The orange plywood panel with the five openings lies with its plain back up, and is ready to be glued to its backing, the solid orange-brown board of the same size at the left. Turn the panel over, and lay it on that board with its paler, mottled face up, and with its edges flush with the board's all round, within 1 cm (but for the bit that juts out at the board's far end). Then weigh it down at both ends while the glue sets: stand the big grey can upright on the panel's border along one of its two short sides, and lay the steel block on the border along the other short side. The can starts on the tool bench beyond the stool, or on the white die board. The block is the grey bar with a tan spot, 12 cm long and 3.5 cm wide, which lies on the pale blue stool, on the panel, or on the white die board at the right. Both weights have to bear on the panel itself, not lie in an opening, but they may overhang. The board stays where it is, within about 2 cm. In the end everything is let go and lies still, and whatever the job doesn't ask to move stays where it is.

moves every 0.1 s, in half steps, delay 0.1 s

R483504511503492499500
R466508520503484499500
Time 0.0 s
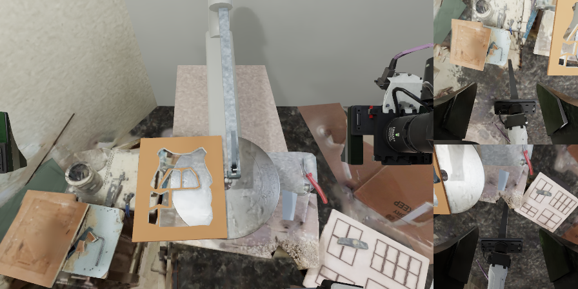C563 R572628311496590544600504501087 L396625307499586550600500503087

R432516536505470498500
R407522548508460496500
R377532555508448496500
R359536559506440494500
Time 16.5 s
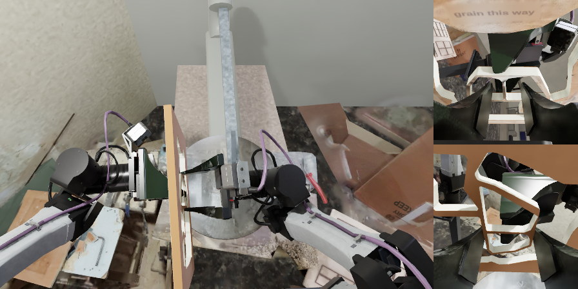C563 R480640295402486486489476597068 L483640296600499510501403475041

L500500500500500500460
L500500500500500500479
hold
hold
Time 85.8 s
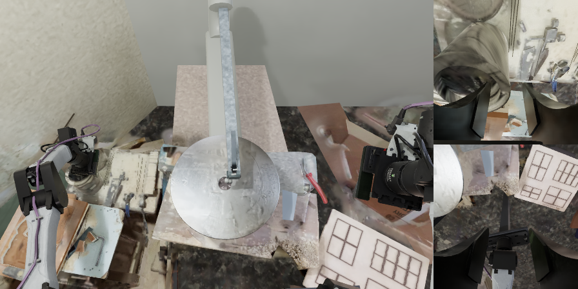C563 R579645296508593535597501477058 L372779357501598521600500496046

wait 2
L498500499500500500460
L498500499500500500460
L500500500500500500472
L501500498501500498486
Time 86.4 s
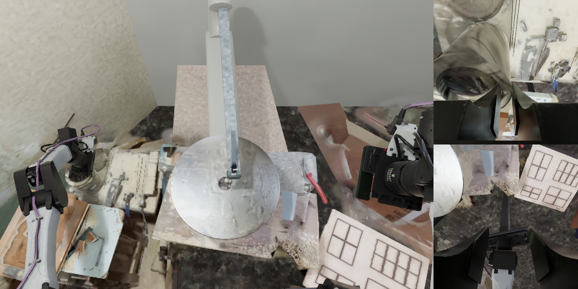C563 R579645296508593535597501477058 L371779357500598521600501496015

L501500498501500498486
L501500498501500498486
L501494504
L499488510503500499490
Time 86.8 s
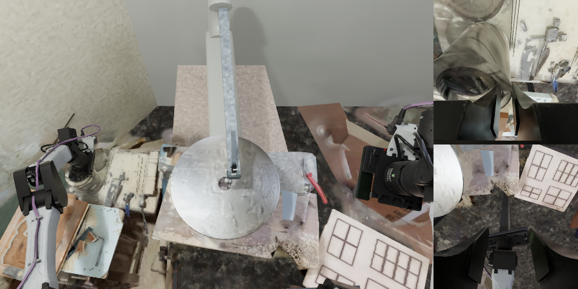C563 R579645296508593535597501477058 L371779357500598521600501496015

L495476520506500500490
L494462530508500501490
L487436549514500503490
L480408569520500505490
L474368576520500505490
L469328584521498507490
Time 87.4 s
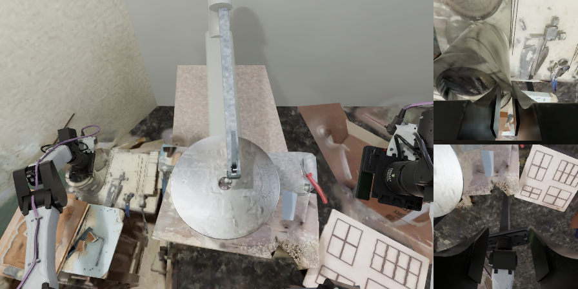C563 R579645296508593535597501477058 L372779357501598520600500496015

L462282573515496505490
L452246570512494508490
L434250536514494509490
L417276490512492508490
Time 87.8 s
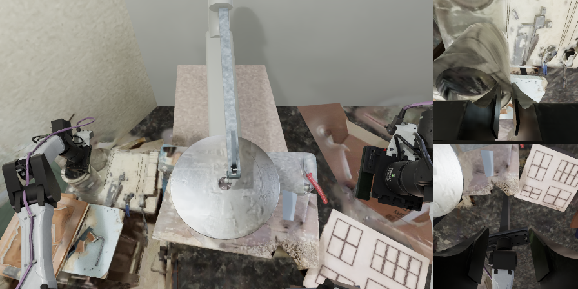C563 R579645296508593535597501477058 L373763357504599516600496496015

L402334436509490510490
L386388414511492512490
L388428421514496515490
L395440442519500517490
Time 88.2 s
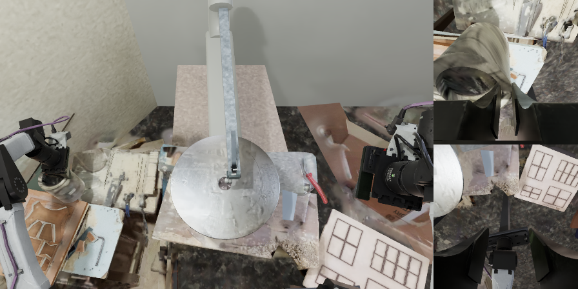C563 R579645296508593535597501477058 L364746339507599511600492504015

L405434480527504520490
L410424509531506521490
L416416541532508524490
L425418552532508524490
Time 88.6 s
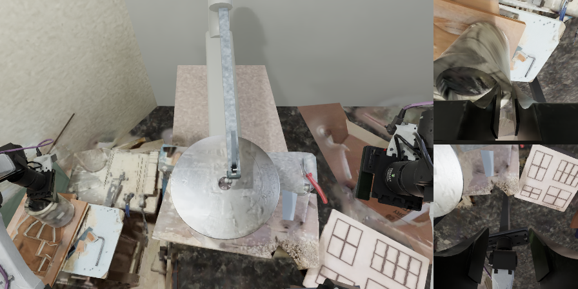C563 R579645296508593535597501477058 L357749322508599508599491508015

L437424559528508523490
L447428554523506519490
L448430552521504518490
L449430550519502517490
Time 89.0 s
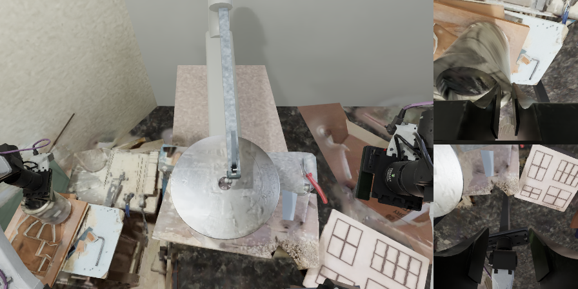C563 R579645296508593535597501477058 L355747323507599512600492505015

L447430549519502517490
L447430549519502517490
L449432548519502517490
L459442545516502516490
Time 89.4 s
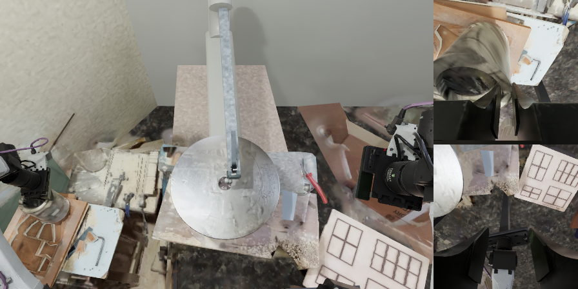C563 R579645296508593535597501477058 L353745324506599515600494505015

L470460536511502512490
L482480521506500508490
L494498506
L501506496
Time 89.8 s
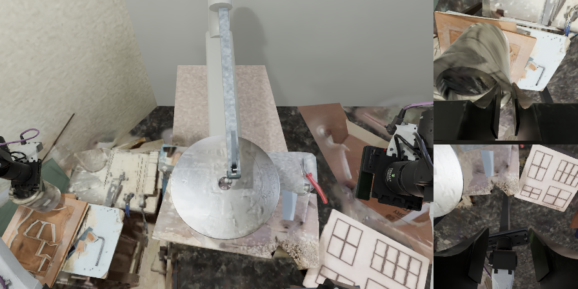C563 R579645296508593535597501477058 L349738329501598522600498504015

L501506496
L501506496
L501506496
L501504496
L501504496
L501504496
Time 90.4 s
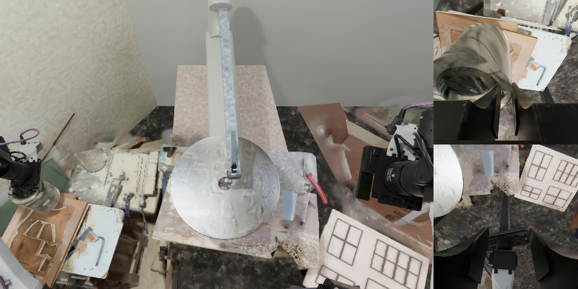C563 R579645296508593535597501477058 L349738329500598521600499504015

L503504497
L503504497
L503504497
L503518499
L504532501499500502490
L504548501
L502562501
L507572498
L511574493
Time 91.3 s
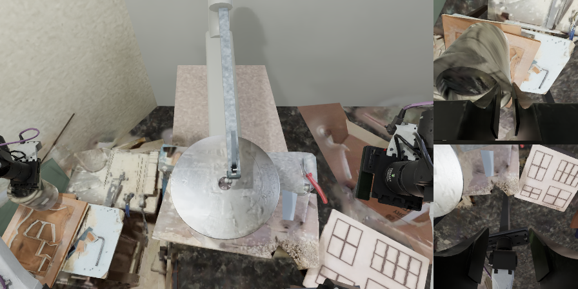C563 R579645296508593535597501477058 L347739330498597523600501504015

L512568491
L508558496
L506550502
L503550503
